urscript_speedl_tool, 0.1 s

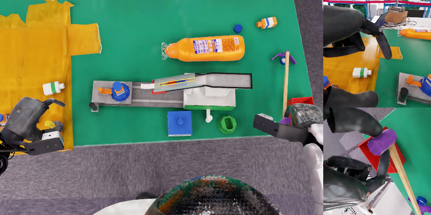R 402 906 181, 2 100 4, 20 -4 98, 20, tips 27 128 106, 34 123 150, 23 95 76, -2 102 77, -25 106 74. L -293 804 179, 57 79 22, -11 34 -93, 52, tips 49 -116 124, 49 -143 150, 20 -97 66, 0 -104 68, -17 -108 66. Camera 985, 0 97 24, 100 0 0

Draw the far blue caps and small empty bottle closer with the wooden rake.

speedl(in_tool([0.022, -0.148, -0.003, 0.01, 0.02, 0.00]), a=5) # right
rq_move(220) # right
set_thumb([0.000, 0.000, 0.000]) # right
set_index([0.000, 0.000, 0.000]) # right
set_middle([0.000, 0.000, 0.000]) # right
set_ring([0.000, 0.000, 0.000]) # right
set_little([0.000, 0.000, 0.000]) # right
speedl(in_tool([0.000, 0.000, 0.000, 0.00, 0.00, 0.00]), a=5) # left
rq_move(127) # left
set_thumb([0.000, 0.000, 0.000]) # left
set_index([0.000, 0.000, 0.000]) # left
set_middle([0.000, 0.000, 0.000]) # left
set_ring([0.000, 0.000, 0.000]) # left
set_little([0.000, 0.000, 0.000]) # left
